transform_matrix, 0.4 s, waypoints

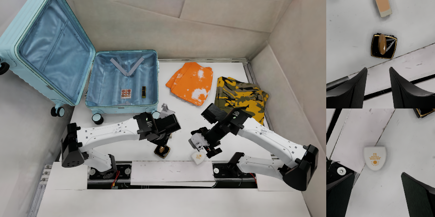R 74 -140 134, -27 50 -82, 87 50 1, 79. L 113 59 140, 38 -17 -91, -41 -91 0, 38. Camera -195 40 927, 52 0 -85, -1 -100 -1
right matrix: -0.416 0.867 -0.274 0.074 0.712 0.498 0.496 -0.140 0.566 0.011 -0.824 0.134; gripper: 0.079
left matrix: 0.825 -0.414 0.384 0.113 -0.377 -0.910 -0.171 0.059 0.421 -0.004 -0.907 0.140; gripper: 0.038

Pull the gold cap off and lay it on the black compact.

right matrix: -0.414 0.862 -0.294 0.069 0.709 0.508 0.489 -0.144 0.571 -0.006 -0.821 0.127; gripper: 0.080
left matrix: 0.834 -0.410 0.370 0.111 -0.381 -0.912 -0.150 0.068 0.399 -0.016 -0.917 0.139; gripper: 0.039
